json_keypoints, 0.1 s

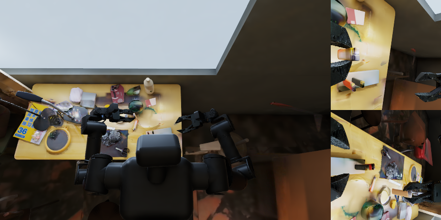R 301 -113 204, -14 85 -51, 99 16 0, 47. L 374 173 201, 13 -77 -63, -98 -18 1, 22. Camera 7 -22 1380, 33 -1 -94, 0 -100 1
{"right": {"points": [317.7, -214.3, 266.0, 267.6, -118.3, 204.5, 333.6, -107.3, 204.3]}, "left": {"points": [357.7, 265.0, 276.1, 353.2, 169.2, 200.9, 394.3, 176.6, 200.6]}}

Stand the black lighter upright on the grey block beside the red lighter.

{"right": {"points": [316.9, -257.5, 296.8, 266.7, -162.1, 234.3, 333.3, -151.0, 234.1]}, "left": {"points": [357.5, 265.0, 276.0, 359.4, 170.4, 200.8, 387.8, 175.5, 200.6]}}
